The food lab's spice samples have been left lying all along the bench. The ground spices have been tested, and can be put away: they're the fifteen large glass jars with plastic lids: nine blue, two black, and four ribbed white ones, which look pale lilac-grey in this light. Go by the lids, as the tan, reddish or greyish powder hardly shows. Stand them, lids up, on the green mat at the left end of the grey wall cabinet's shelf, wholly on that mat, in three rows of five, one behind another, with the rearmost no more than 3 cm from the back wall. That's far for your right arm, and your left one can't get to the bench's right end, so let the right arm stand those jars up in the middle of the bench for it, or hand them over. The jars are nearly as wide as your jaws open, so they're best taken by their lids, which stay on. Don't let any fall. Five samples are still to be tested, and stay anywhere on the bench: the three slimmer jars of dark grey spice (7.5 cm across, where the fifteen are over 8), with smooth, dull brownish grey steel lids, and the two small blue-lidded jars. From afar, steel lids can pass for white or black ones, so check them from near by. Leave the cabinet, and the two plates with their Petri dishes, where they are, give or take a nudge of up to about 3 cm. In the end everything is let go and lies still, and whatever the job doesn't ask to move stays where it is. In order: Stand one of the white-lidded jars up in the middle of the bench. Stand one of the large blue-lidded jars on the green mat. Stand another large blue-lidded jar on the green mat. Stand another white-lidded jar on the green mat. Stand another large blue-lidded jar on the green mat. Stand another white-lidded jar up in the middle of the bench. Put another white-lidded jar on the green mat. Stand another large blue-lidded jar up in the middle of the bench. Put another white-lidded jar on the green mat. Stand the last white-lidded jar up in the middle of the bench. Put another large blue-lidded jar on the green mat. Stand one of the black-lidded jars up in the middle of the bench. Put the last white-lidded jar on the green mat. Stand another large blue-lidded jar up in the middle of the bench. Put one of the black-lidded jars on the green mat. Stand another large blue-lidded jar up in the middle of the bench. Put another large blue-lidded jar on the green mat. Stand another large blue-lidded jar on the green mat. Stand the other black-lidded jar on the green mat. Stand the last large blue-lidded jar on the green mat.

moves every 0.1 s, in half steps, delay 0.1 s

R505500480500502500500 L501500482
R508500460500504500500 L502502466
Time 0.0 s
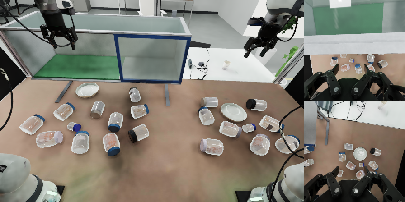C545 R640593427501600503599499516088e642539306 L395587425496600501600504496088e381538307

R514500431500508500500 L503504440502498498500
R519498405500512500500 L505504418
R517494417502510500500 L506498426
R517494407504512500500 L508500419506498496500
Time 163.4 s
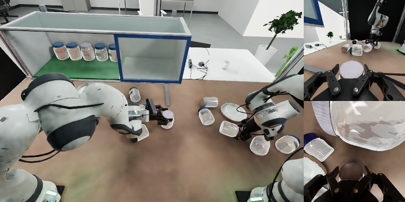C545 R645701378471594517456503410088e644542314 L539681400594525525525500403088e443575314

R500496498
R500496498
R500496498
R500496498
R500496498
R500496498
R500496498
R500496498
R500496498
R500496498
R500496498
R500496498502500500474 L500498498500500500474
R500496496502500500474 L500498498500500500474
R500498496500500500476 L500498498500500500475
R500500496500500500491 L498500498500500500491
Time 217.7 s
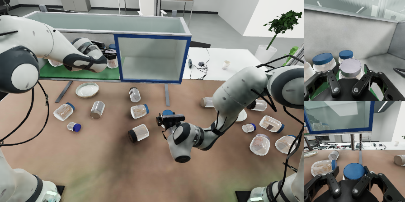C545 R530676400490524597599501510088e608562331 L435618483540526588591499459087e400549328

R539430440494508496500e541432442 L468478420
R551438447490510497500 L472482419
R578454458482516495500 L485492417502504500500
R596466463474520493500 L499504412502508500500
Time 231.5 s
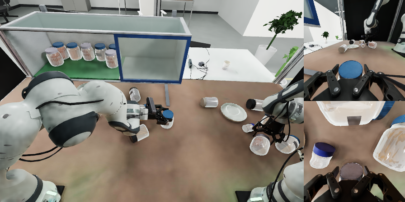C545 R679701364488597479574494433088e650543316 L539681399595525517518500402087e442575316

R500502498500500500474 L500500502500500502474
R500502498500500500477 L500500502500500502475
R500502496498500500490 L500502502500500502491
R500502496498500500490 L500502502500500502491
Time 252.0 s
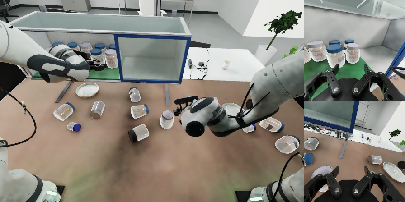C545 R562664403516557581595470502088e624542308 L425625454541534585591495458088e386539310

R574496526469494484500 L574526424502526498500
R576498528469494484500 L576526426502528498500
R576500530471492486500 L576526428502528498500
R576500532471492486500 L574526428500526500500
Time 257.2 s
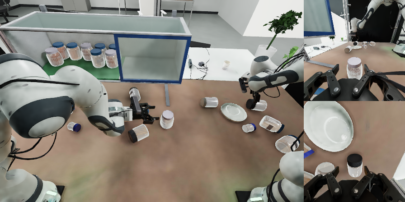C545 R695679439539592505516488598088e662557334 L518672396594523526526503404088e431560312

R493520524496502506500 L507530490492504504500e529522484
R491520523496502506500 L505528490492502504500
R491518523496502506500 L505528490492502504500
R491518523496502506500 L503526490492502502500
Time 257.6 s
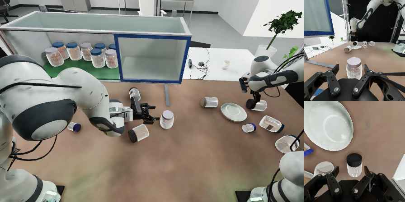C545 R695680439539592504516489598088e663558335 L518673395594524526526502403088e433561311

R491516523498502506500 L504524494494502502500
R493508520 L502516496
R499502514 L502510498
R500496506
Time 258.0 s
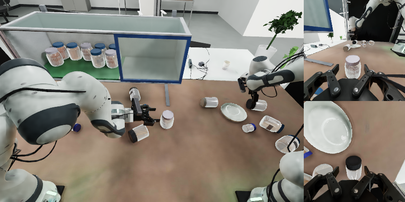C545 R694682442536593503517491598088e663560337 L519676394594526524525500403088e435563311

R502492500
R502492496 L498494500
R500494496 L498494500
R500496494 L498496498
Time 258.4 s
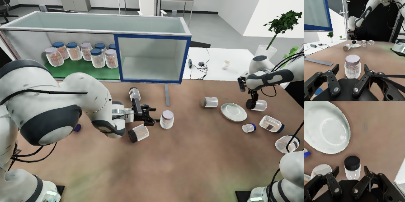C545 R694682443537593503517490598088e663561338 L519676395594526524525500403088e435563310

R500496494 L498496498
R500496494 L498496498
R500496494 L498496498
R500496494 L498496498
R500496494 L498496498
R500496494 L498496498
R500496494 L498496498
R500496494 L498496498
R500498494 L498496498
R500500496 L498496498
L498496498
L498498498
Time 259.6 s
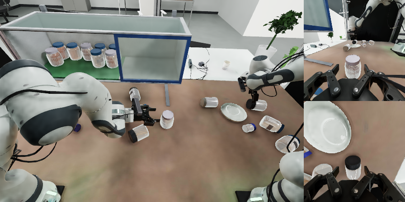C545 R694681442537593503517490598088e663560338 L519676395594526524525500403088e435563310

hold
hold
L496500498
hold
hold
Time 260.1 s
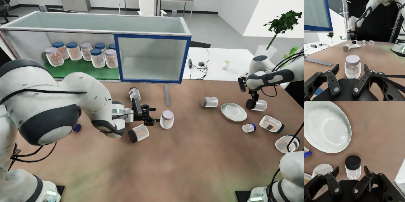C545 R694681442537593502517491598088e663560337 L519676394594525524525500403088e435563310

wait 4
R508524504 L524508507
R518548503 L549514513
R526568505 L575520520
R527578509 L588530529
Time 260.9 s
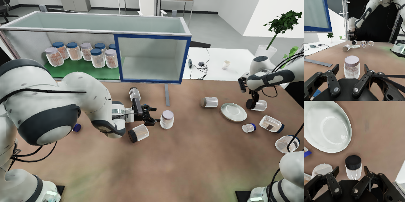C545 R696684441536593502518491598088e663561338 L522674394594524523524500403088e435564310

R521568513 L574538532
R519558517 L568548534
R519546521 L560550535
R519534523 L552546533
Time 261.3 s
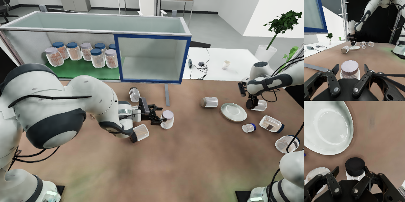C545 R698692440534594501519492598088e665564340 L531675395594524523524500403088e438567310

R521534525 L546542530
R521538523 L542540528
R521536521 L533536524
R521540519 L527534523
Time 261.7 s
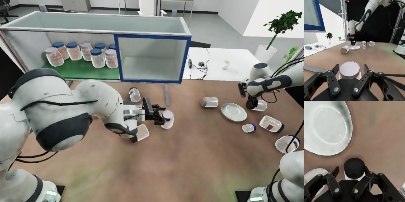C545 R699694440534594502518491598088e666566341 L535677397594524523524500403088e441570311

R519540517 L523534521
R519540517 L521532519
R521544515 L519532517
R521546513 L519532517
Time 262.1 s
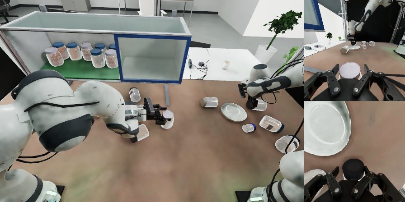C545 R700696441534594503518491598088e667567342 L537677397594524523524501403088e442571311

R519544511 L517532517
R517536513 L517530517
R515528515 L515530515
R513520517 L515530515
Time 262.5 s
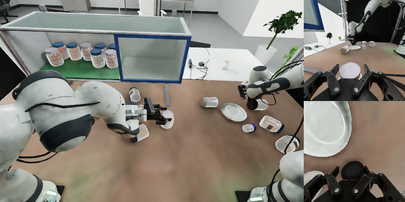C545 R701699440534594502518492598088e667569343 L537678398594524523524500403088e442572312

R513516517502500494500 L515528513
R513516517502500494500 L511522509
R509516516 L506512506
R507512514 L502502504
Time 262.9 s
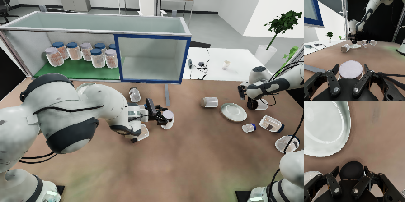C545 R702700442536593502517491598088e668570344 L539682399594526524525500403088e444575312

R502506508 L498494500
R498500504 L498490500
R498496500 L496490498
R496494498 L496492496
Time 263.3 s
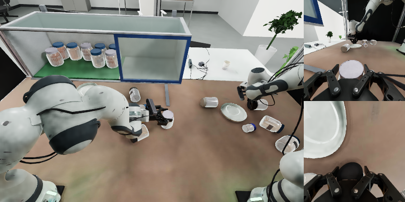C545 R703702443536593503518490598088e668572345 L539682400594526524525500403088e444576312

R496494498 L496492496
R498494496 L496492496
R498496496 L496492496
R500496494 L496492496
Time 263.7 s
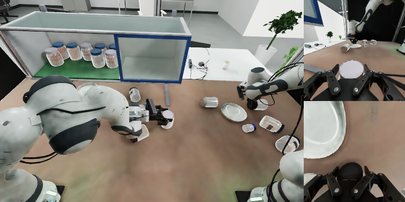C545 R702702443536593503518490598088e668572345 L539682400594526524525500403088e444576312

R500496494 L496494496
R500496496 L494498494
R500496496 L494500494
R500496496 L496502494
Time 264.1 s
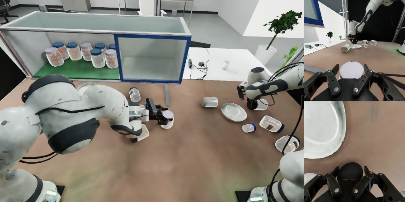C545 R702702443537593502518490598088e668572345 L539681400594526524525500403088e444576312

R500496496 L498500494
R500496496 L500500496
R500496496 L502500496
R500496496 L502500496
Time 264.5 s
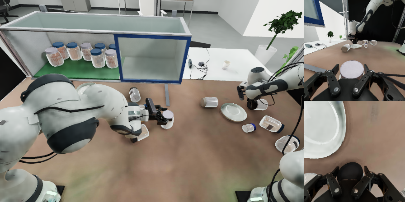C545 R702702443537593502518490598088e668572345 L538681400593526525526499403088e444575312

R500498496 L502500496
R498500496 L502500496
R498500496
R498500496
R498500496500500500474 L502500498502502500474
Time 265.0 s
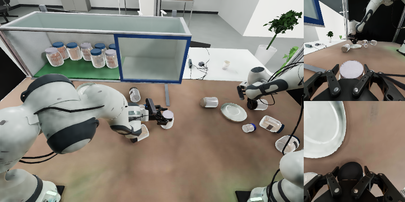C545 R702701443537593502518490598088e668572345 L539681400593526524525499403088e444575312

R498500496500500500474 L502500498502502500474
R500500498500500500476 L500500498502502500475
R500500500500500500482 L500500500500500500490
R500500500500500500482 L500500500500500500490
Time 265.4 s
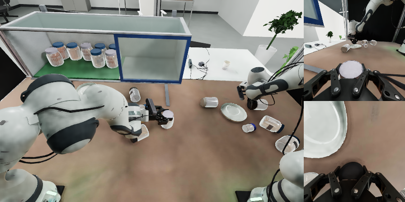C545 R702701443536593502518491598081e669571344 L539681399594526524525500403072e443575312

R500500500500500500482 L500500500500500500490
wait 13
R502496500500500504490 L500492500
R502494500502500508490 L498484500
R504484498503498516490 L494468502
R506476498505498524490 L488452503498500496490
R510466497506496536490 L474432507496500492490
R512458495508494542490 L462414510493500488490
R514454497509494546490 L449406513489500483490
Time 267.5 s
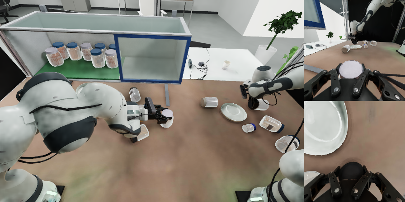C545 R703698442525597504519491598081e673570341 L536677400594524525525500403072e441572312

R516452499511492545490 L437402514487498479490
R510458503510494538490 L443416513487498481490e439440519
R508460504510494536490 L437420514487498481490e435442524
R506460504510494538490 L435418516485496477490
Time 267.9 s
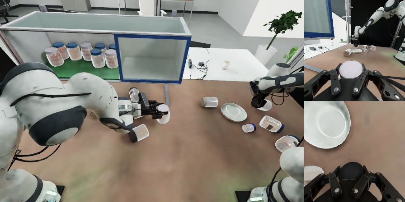C545 R707694440506600508519491598081e681568335 L528667402595518525526494404072e435565312

R504462506508494536490 L439422515485496477490
R501460510510496538490 L435420516487496477490
R497456516512500537490 L433418514487496477490
R495458522512500535490 L437420514489496477490
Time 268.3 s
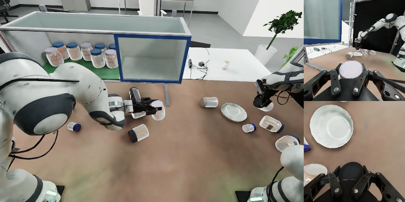C545 R706689438490599510520492598081e686568330 L518659404596511527528487405072e429559314

R482454529512506533490 L431416514489494477490
R470452536514510533490 L427414514489492477490
R466454538514510531490 L431418514489492479490
R450450539516514527490 L431418514491492478490
